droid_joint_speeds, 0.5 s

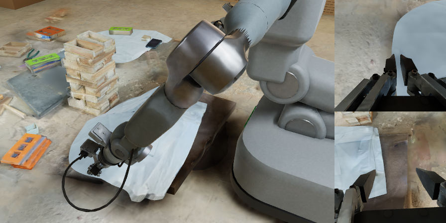R joints -98 -14 11 126 103 9 21, 360 -320 297, 58 15 -80, 6 -99 -14, 70. L joints 38 -7 46 -87 -94 -3 0, 426 512 185, 65 -6 -76, 5 -99 12, 9. Camera -144 1025 927, 39 -72 -57, -88 -47 0

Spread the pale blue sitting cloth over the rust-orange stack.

[0.00, 0.00, 0.00, 0.00, 0.00, 0.00, 0.00, 0.31, 0.24, -0.30, -0.19, 0.25, 0.22, -0.07, -0.12, 1.00]
